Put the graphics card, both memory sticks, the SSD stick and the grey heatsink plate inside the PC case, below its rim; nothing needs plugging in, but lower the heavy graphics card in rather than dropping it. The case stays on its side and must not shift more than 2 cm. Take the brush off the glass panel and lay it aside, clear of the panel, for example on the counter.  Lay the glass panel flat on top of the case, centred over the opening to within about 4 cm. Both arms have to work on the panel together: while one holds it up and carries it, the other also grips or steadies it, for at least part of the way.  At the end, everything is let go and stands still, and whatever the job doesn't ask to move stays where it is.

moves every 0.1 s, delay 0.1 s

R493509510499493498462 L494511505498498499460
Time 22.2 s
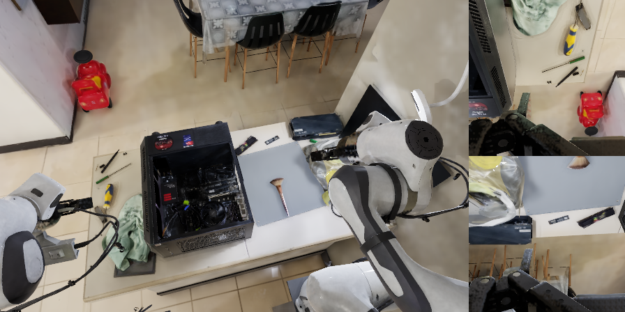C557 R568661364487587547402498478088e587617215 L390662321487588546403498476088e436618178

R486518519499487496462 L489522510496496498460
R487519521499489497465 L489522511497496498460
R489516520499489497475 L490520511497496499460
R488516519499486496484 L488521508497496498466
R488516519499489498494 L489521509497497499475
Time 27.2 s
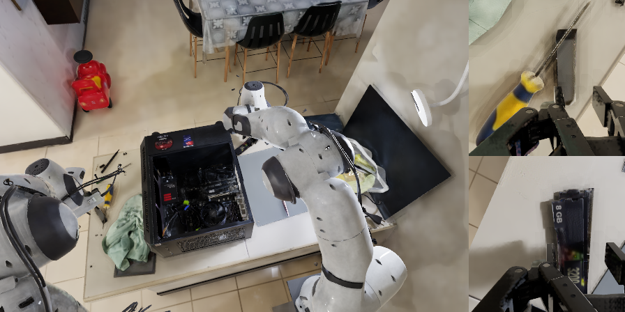C557 R514749438500600500570500428050e542628335 L357748349500600500426500432032e407603280

R500505502
hold
hold
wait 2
R501502500 L503502499500499500500
R501506501499501500500 L507506499500498500500
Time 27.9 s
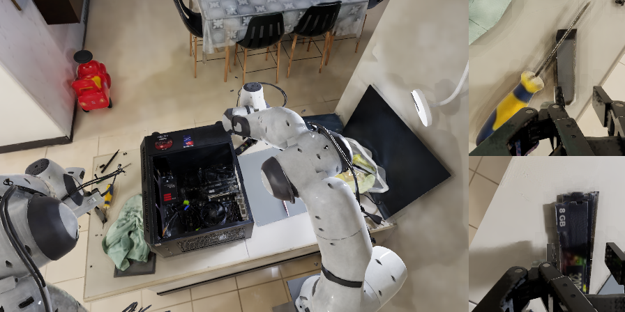C557 R514751438500600500571500430050e542630336 L357748349500600499426500432032e407603280

R501509501 L505511499
R500510502 L501513501
R499508501 L498513501
R499507501 L499511502
R499508501 L499510502
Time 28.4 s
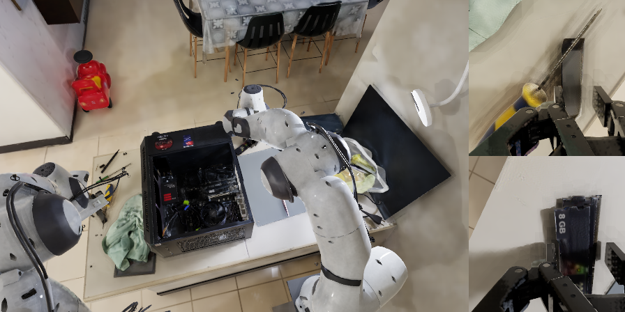C557 R514755438501600499571499429050e542632337 L358753348500600499427500431032e407605283

R499508501 L499511501
R499507501 L499510501
R499506501 L499507502
R499506501 L499504502
R500506500 L499506501
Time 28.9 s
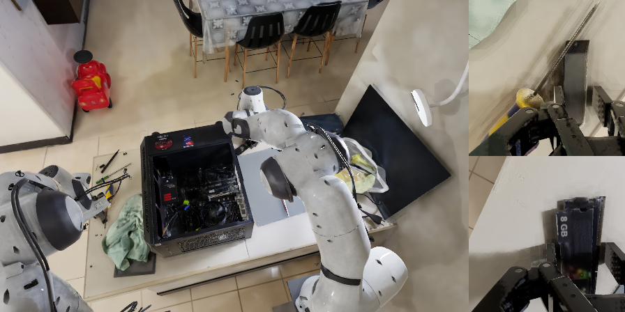C557 R514756438501600499571499429050e541633338 L358757349500600500427500431032e406607285

R500504500 L499504500
R500503500 L499502500
R500503500 L499502500
R500503500 L499502500
R500503500 L499502500
R500503500 L499502500
R500503500 L499502500
R500503500500500500460 L499502500500500500467
R500504500500500500460 L499501500500500500467
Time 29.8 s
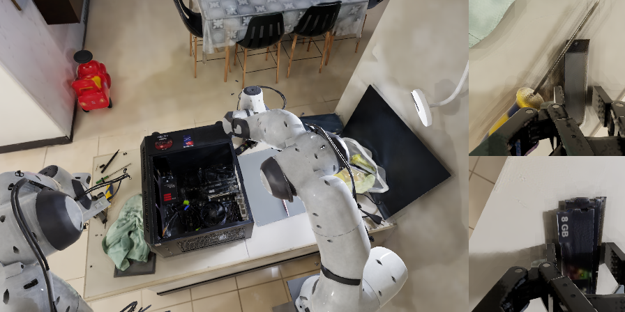C557 R514756439500600499571499429049e541633338 L358757349500600500428500431031e406607285

R500505499500500500460 L500502500500500500471
R502506498500501500462 L502502501500500500479
R501503498500501500467 L502502501500500500479
R501503498500500500467 L501502500500500500479
R501503498500500500467 L501503500
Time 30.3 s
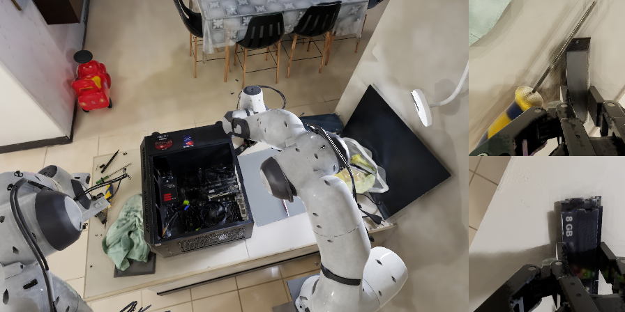C557 R514756439500600500570500429033e541633338 L358756349500600500427500431021e406607285

R501503498 L501503500
R500500500 L500500500
hold
L500499500
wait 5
R502485501 L498499500
R504470501 L495499499
R505459500 L493499499
R504473498 L494499500
R503479498 L495500501
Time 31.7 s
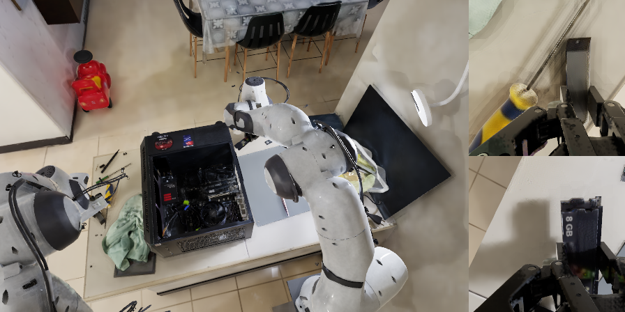C557 R515744440500600500570500429033e544627335 L357756348500600500428500431021e405607285

R504474500 L495500500
R505460500 L493500499
R504471499 L494499500
R503478499 L495499501
R503476501 L494499500
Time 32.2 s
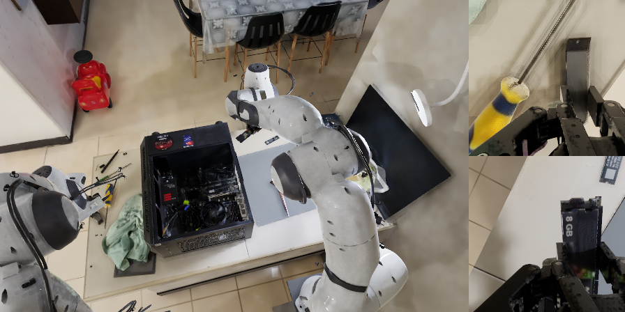C557 R517731440500600500570500429033e547621332 L354756348500600500428500431021e404607285

R504461501 L493499499
R504470498 L494499500
R504471496 L497487501
R503463496 L498474501
R500451488500502500490 L499463499
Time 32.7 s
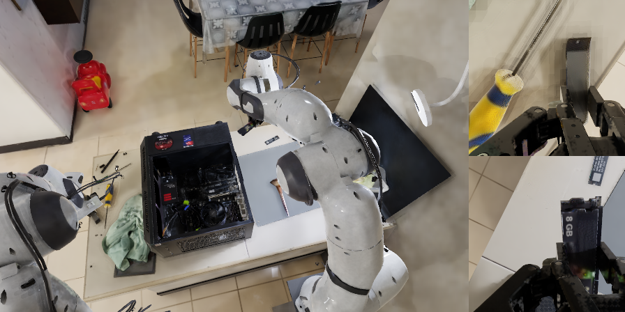C557 R518716440500600500570500429033e549616328 L352753349500600500427500431021e404606283

R499455481500503500490 L500462498
R494474474500504500490 L500466498
R491480470500505500490 L501465499
R490484466500505500490 L502469498500502500490
R490489465501505500490 L503474498
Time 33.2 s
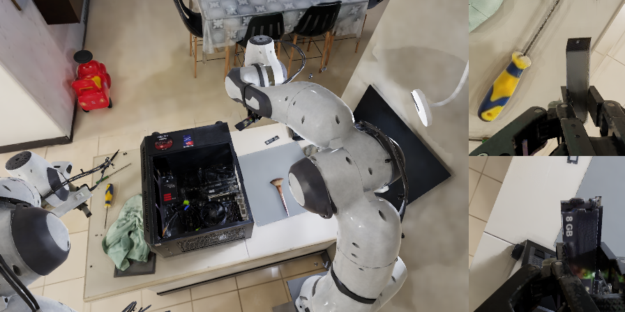C557 R516698429500600500565500424033e553606317 L353734348501600500427501432021e409599272

R491496470501504500490 L503482498500502500490
R490499471501504500490 L504483499500502501490
R489499469500505500490 L505482498500503500490
R488499466500505500490 L505481497499503500490
R492499477500503500490 L503488498
